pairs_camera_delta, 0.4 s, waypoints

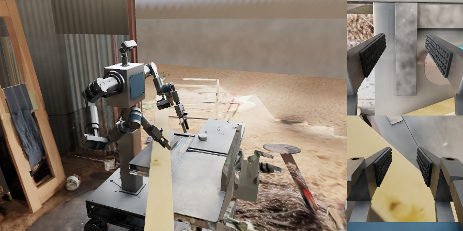R -44 193 1614, 44 59 68, 72 23 -66, 36. L 98 111 2019, 30 93 24, -33 33 -89, 55. Camera 847, 0 -94 -34

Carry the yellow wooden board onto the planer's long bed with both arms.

R: position x=+7 y=+31 z=-74 rotation rx=-6.6 ry=+29.6 rz=+9.9 grip=+22 | L: position x=+68 y=-41 z=-26 rotation rx=-6.6 ry=+12.5 rz=-9.4 grip=+8
